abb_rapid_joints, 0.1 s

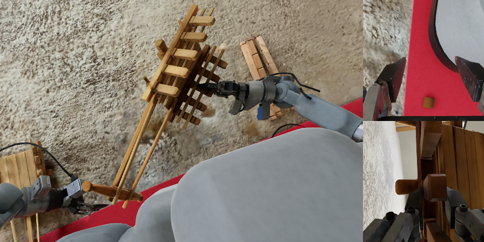R joints -66 39 -9 88 -77 31 50, 355 -82 337, 37 92 12, -9 -9 99, 22. L joints 86 16 11 -106 -46 -15 46, 114 329 257, -22 -62 -75, -90 -16 39, 61. Camera 108 58 1191, 18 -6 -98, -31 -95 0
T_ROB_R: MoveAbsJ [-66.2,38.7,-8.5,88.3,-76.6,31.4,50.4], vmax, fine, tool0;
T_ROB_R: g_MoveTo 22.0;
T_ROB_L: MoveAbsJ [86.0,16.1,10.7,-105.9,-46.0,-15.2,46.5], vmax, fine, tool0;
T_ROB_L: g_MoveTo 60.6;

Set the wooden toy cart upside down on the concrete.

T_ROB_R: MoveAbsJ [-64.3,39.3,-9.3,86.5,-78.2,31.9,54.7], vmax, fine, tool0;
T_ROB_R: g_MoveTo 0.0;
T_ROB_L: MoveAbsJ [85.1,15.9,6.3,-105.3,-52.0,-10.7,53.9], vmax, fine, tool0;
T_ROB_L: g_MoveTo 61.6;
